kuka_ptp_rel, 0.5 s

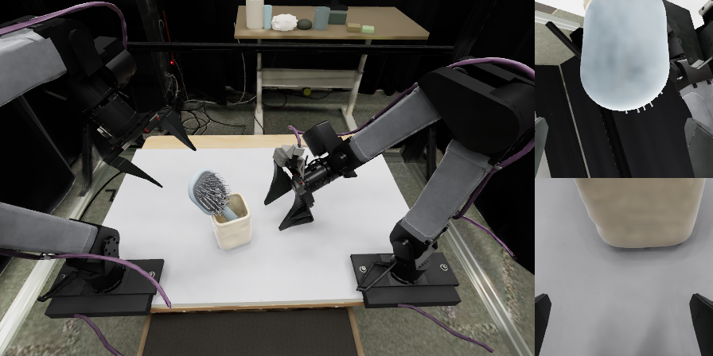R joints 35 91 31 1 -68 -49, 133 -41 61, -36 87 -32, 93 34 -13, 86. L joints -15 65 66 -87 33 -64, 115 155 235, -8 -55 -83, 75 -59 31, 87. Camera -255 -1 572, 70 -4 -71, -4 -100 2

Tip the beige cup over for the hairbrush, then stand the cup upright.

R: PTP_REL {A1 -0.65, A2 -0.90, A3 1.20, A4 -4.06, A5 0.03, A6 -1.87}
R: GRIP(87.0)
L: PTP_REL {A1 0.76, A2 -0.79, A3 0.02, A4 -0.18, A5 0.00, A6 0.61}
L: GRIP(87.0)
